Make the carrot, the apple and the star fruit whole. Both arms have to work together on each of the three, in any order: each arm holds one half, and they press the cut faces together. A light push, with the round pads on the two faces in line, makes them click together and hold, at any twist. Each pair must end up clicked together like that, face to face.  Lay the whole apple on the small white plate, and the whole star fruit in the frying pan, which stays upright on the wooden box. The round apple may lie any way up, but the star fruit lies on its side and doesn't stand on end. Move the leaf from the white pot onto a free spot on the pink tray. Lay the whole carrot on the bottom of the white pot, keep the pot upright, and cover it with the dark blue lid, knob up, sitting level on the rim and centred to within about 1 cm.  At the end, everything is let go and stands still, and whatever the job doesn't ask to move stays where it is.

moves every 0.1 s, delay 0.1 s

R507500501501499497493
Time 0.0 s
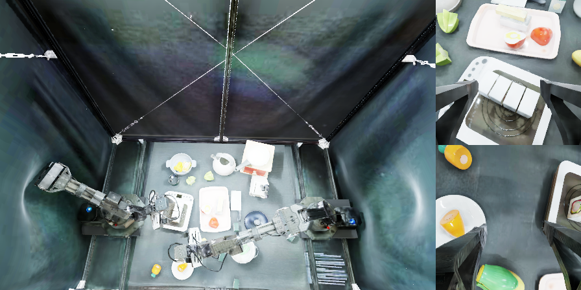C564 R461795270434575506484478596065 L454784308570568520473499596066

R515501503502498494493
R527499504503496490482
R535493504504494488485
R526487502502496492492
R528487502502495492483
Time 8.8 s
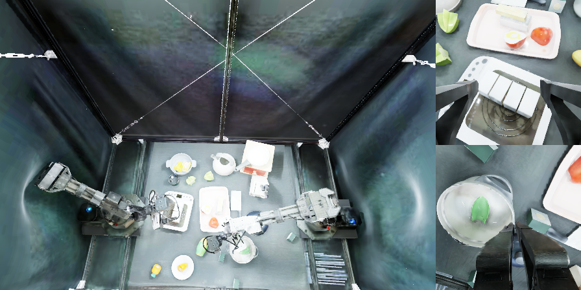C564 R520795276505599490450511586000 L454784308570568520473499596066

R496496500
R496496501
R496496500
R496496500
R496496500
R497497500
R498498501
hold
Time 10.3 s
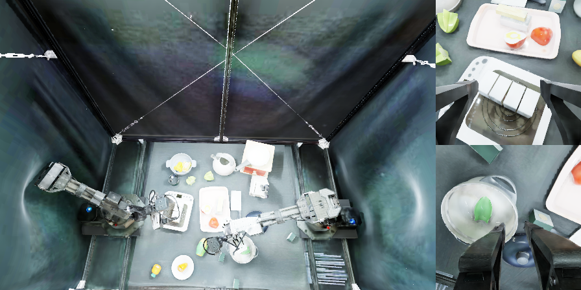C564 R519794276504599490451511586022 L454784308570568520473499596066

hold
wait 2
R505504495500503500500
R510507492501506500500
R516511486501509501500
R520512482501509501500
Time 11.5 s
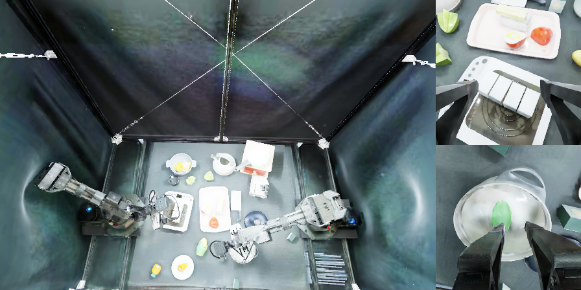C564 R527803270500600491468509594022 L454784308570568520473499596066

R506521497
R507519497501500498500
R507518497
R507517497
R508517498
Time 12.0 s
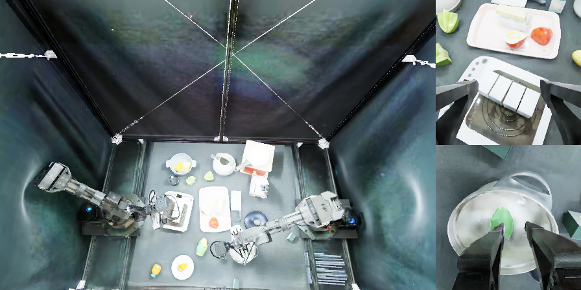C564 R526808269499600490469509595022 L454784308570568520473499596066

R507516498
R507512498
R507512498
R507512498
R507512498
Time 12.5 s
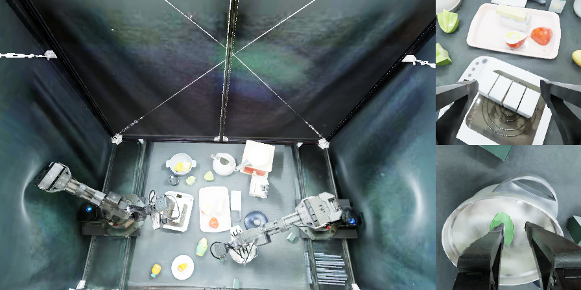C564 R527811269499600490469509595022 L454784308570568520473499596066

R507511498
R507509498
R508508498
R507508499501499499494
R507508499501499498494
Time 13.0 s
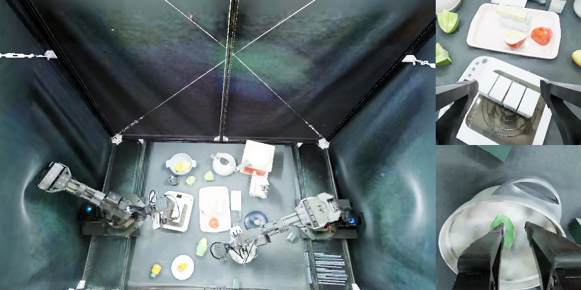C564 R527812269499600490469509595020 L454784308570568520473499596066

R506506499501499498489
R506505499501499498490
R505504499501499499492
R504504500500500499495
R502502500
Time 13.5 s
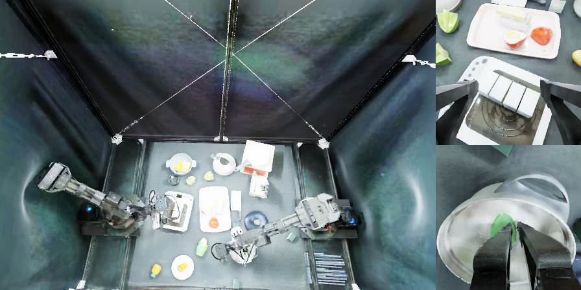C564 R528814268500600491469509595000 L454784308570568520473499596066

R501501501
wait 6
R499494500
R499487501
R500478499501502499509
R498468498500505498509
R497468495500506498536
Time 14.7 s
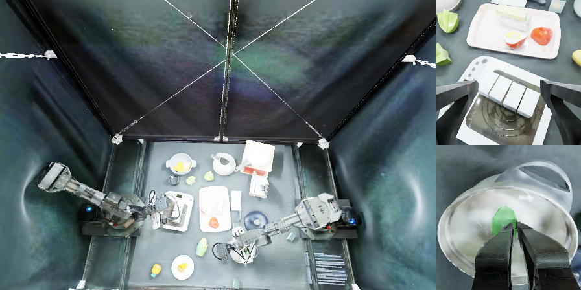C564 R530810269504600492471509595006 L454784308570568520473499596066

R497471495500507498531
R498478494500505499522
R497481495500503500507
R497486495
R496489495
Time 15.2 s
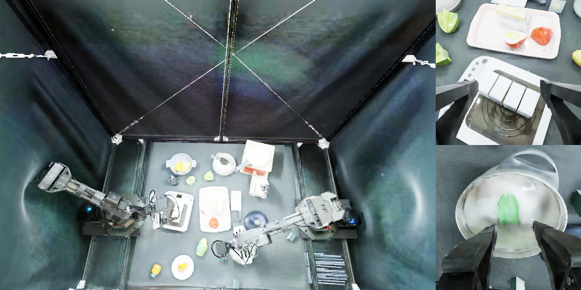C564 R531804268508599492479509597041 L454784308570568520473499596066

R495491496
R496492496
R495492496
R495492496
R497493497
R498496499
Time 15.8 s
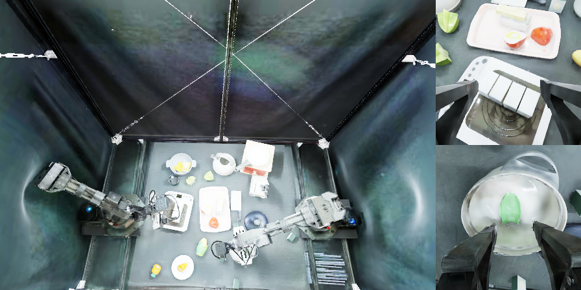C564 R530802267507599492479509597041 L454784308570568520473499596066

R499498500
hold
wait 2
R499498499501502497500
R498496499502503494500
R501509498502502493500
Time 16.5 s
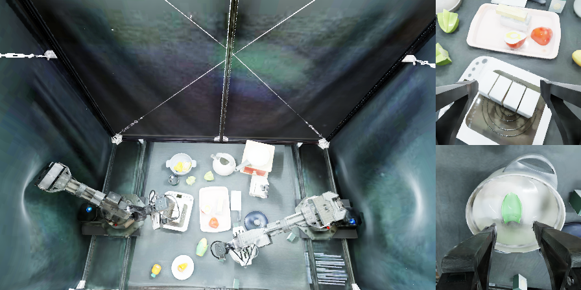C564 R529800267508599492481509598041 L454784308570568520473499596066

R504523498501501494500
R505529499501501496500
R505524499500501497500
R507523500501500497500
R508521501501500497500
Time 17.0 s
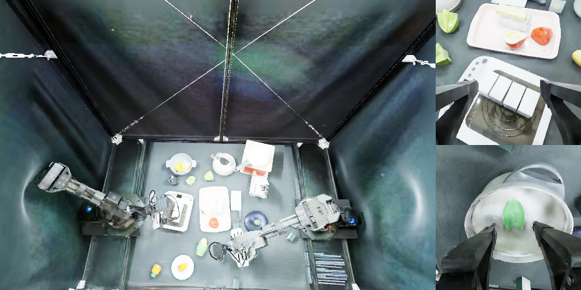C564 R529806266511599493482509598041 L454784308570568520473499596066

R508520501501500497500
R508518501
R508516502501500497500
R508516502501500497500
R508515502500500497500
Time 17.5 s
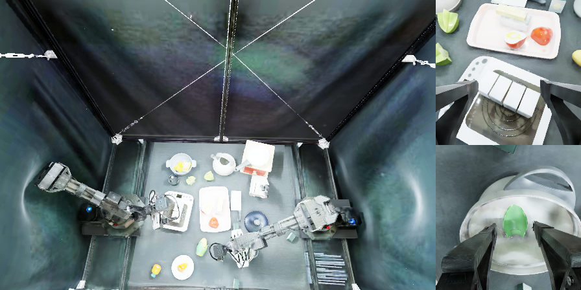C564 R529810265511599493482509598041 L454784308570568520473499596066

R508515502501500497500
R508514502501500497500
R507512502
R507510502
R506509502500500497494
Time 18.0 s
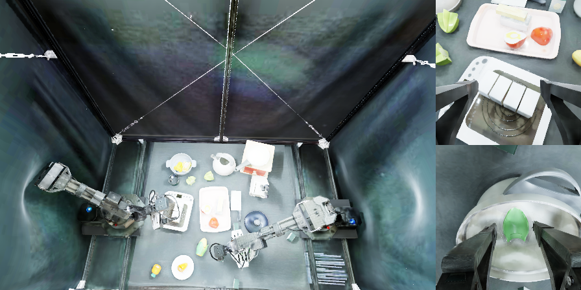C564 R530812265511599493482509598041 L454784308570568520473499596066

R507509503501500497494
R505506502500500498487
R503504501500500499487
R501502501500500499487
R500501501500500500487
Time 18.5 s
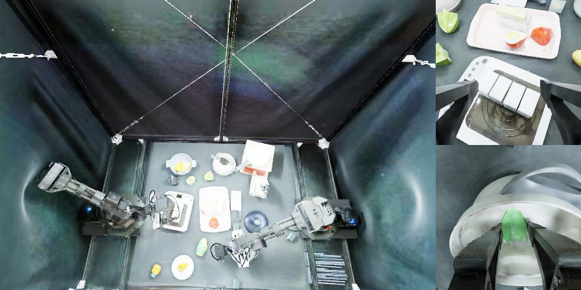C564 R531814266513599493483509598023 L454784308570568520473499596066

R501501501500500499487
R501501499500500500490
R501501499500499500492
R500499499500499500494
hold
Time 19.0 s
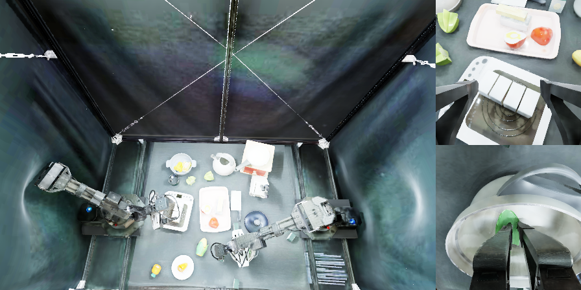C564 R531815266513599493483509598000 L454784308570568520473499596066

hold
hold
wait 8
R498493500
R497487501
R496480503499500505508
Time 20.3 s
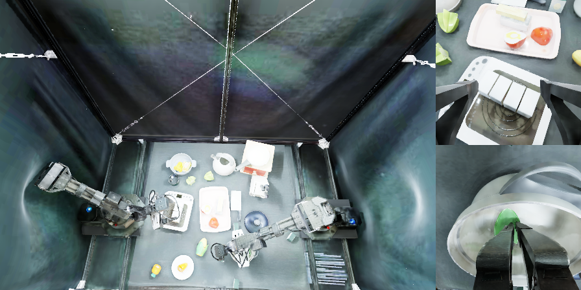C564 R532814266515599494482509598000 L454784308570568520473499596066

R494474505499499509508
R495475507498499511520
R498481507498498510516
R499487507499499508511
R499491506500500506500
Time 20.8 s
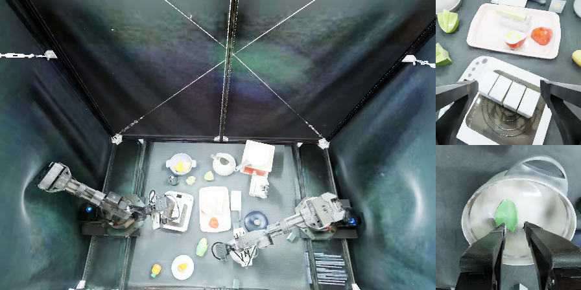C564 R530805266502600491478509597021 L454784308570568520473499596066

R500495506
R500497504
R501498503
R501498503
R500498504
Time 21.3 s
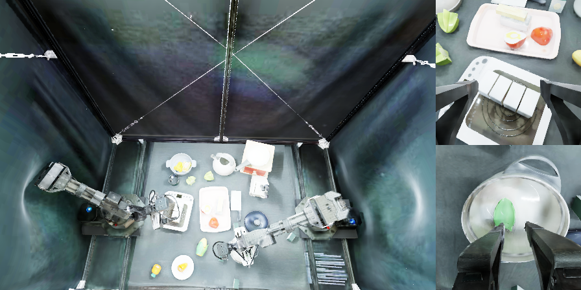C564 R530804267500600491477508597022 L454784308570568520473499596066

R500498503
R500499503
hold
hold
hold
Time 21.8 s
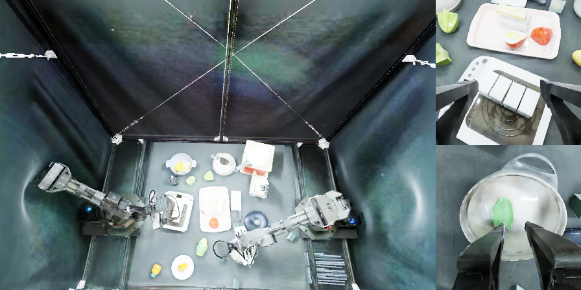C564 R530804268499600492478508597022 L454784308570568520473499596066

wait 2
R502497500500503499500
R504495500500505499500
R506502499500508499500
R506510498500509499500
R505518497500505499500
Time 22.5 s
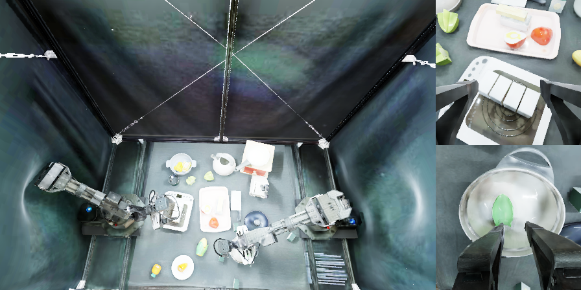C564 R531804268499600492487508599022 L454784308570568520473499596066

R503521496
R503522497
R504521497
R504517496
R504516497
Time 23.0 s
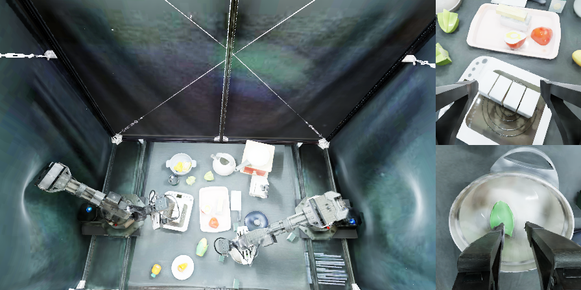C564 R531810268498600491489508599022 L454784308570568520473499596066

R504515497
R504513496
R504512496
R504511496
R505511497
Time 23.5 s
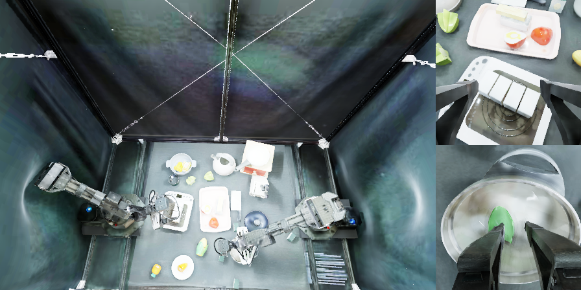C564 R531813268498600491489508599022 L454784308570568520473499596066

R505510496
R505509496
R504508496
R504507496500499498494
R504506496500499498494
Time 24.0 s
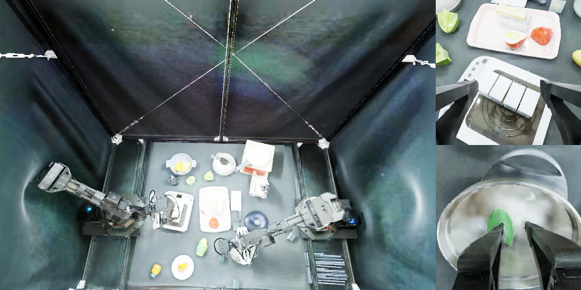C564 R531814268498600491489509599020 L454784308570568520473499596066

R504506496500499498488
R504506497500499498490
R503504498500499499492
R502503498500499499495
R501502499500499500495
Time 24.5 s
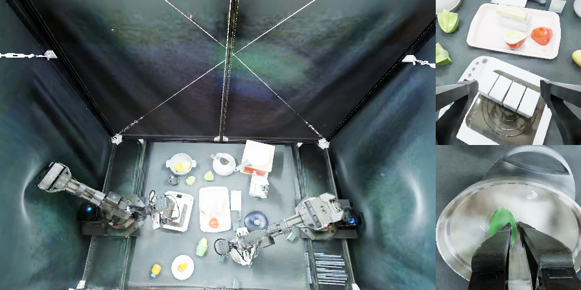C564 R531815267499600491489509599005 L454784308570568520473499596066

R502502499
R502502499
R502502498
R502502499500500499504
hold
R501501499
R501501499
R501501499
R501501499
R501501499
R501501499
R501501499
R501501499
R501501499
R501501499
R501501499
R501499499
R501496499
R500491498
R500486498
R499471499
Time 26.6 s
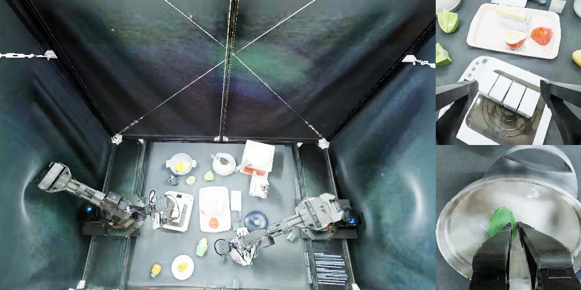C564 R533814267502600491488509599004 L454784308570568520473499596066

R495456499
R486443504499503503500
R480438509499505503500
R470455519498509504500
R464474528498511504500
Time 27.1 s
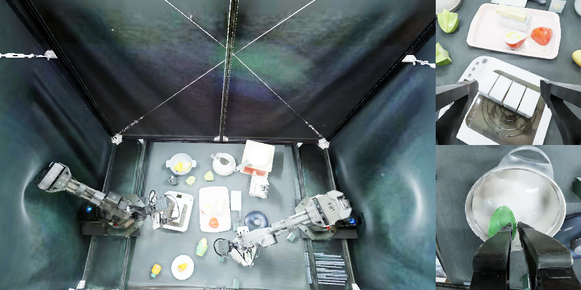C564 R529797268502600491490509599004 L454784308570568520473499596066

R461486533498513503500
R473492523499509502500
R474495523498509502500
R471496526498510502500
R467498534498512502500
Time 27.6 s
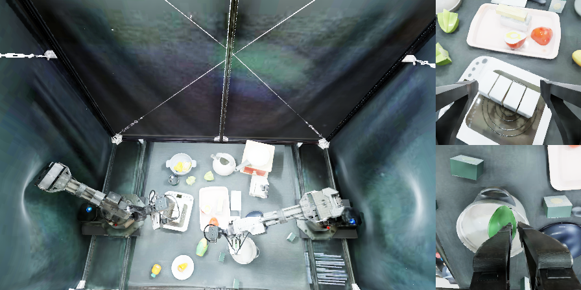C564 R518796278500599488503512599004 L454784308570568520473499596066

R475496528499509502500
R477496529498509502500
R476497531498509502500
R472498538498511502500
R479496531499508503500
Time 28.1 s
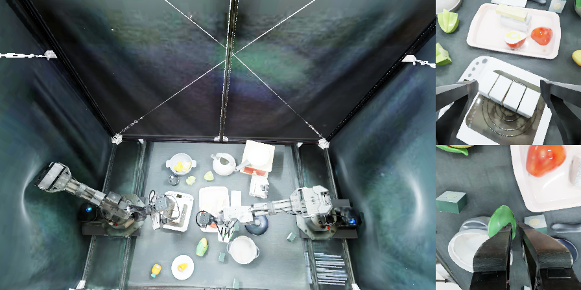C564 R508798290498599486516514598004 L454784308570568520473499596066

R481496531499508503500
R479496533498508503500
R475497540498510503500
R482495533499508503500
R484495534499508503500
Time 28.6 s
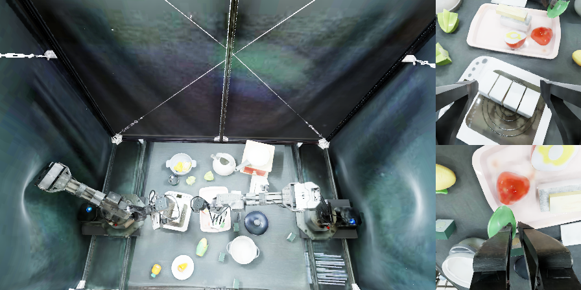C564 R501800302496599485527516595004 L454784308570568520473499596066

R483496536499508503500
R481497542498509503500
R486495535499507503500
R488495536499508503500
R487496535499508503500
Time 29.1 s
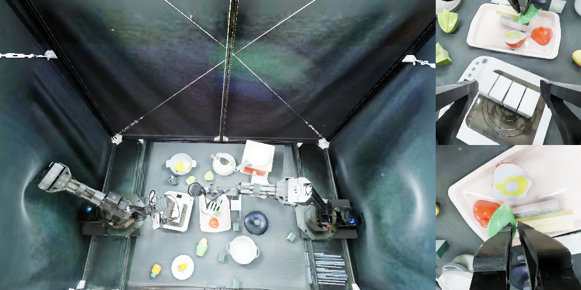C564 R496802314494598483536518592004 L454784308570568520473499596066

R488495536499508503500
R491494532500506503500
R492493528500505503500
R492493523500505503500
R493492521500504503500
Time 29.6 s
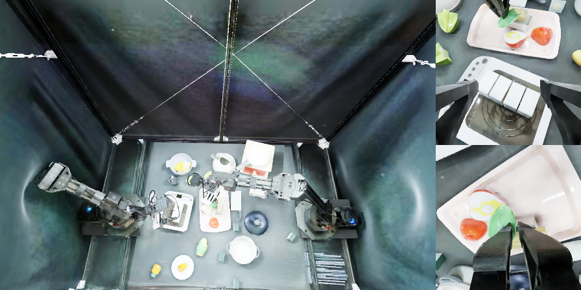C564 R493804324492598482542519588004 L454784308570568520473499596066

R494491521500504503500
R495491520500504503500
R495491517500503503500
R495491516500503503500
R496491516501503503500
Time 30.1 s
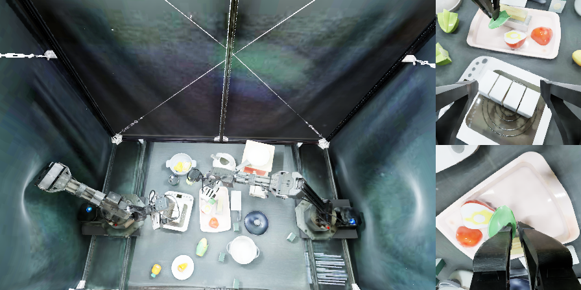C564 R492805328491598482545520587004 L454784308570568520473499596066

R496491517501503503500
R495491516501503503500
R495490514501502503500
R496489512501502503500
R497488510501502503500
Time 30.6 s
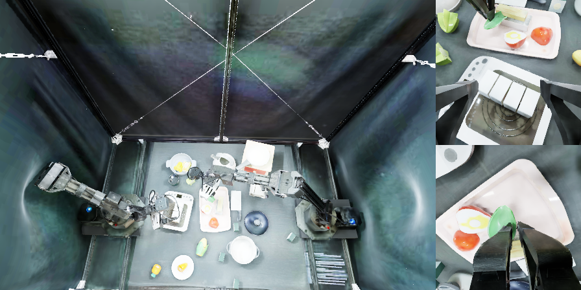C564 R492805331490598482547521586004 L454784308570568520473499596066

R498489510500502503500
R497489510501502503500
R498490509
R497490505
R497491502
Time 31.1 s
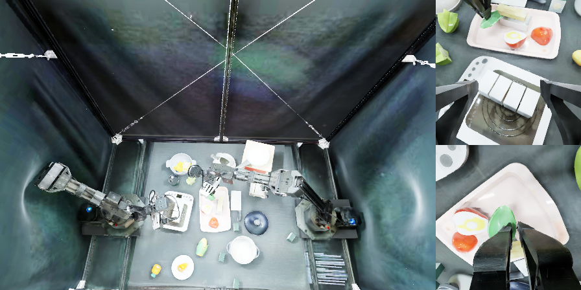C564 R492805333489598482548521585004 L454784308570568520473499596066

R497493501
R499496500
R500498500
hold
hold
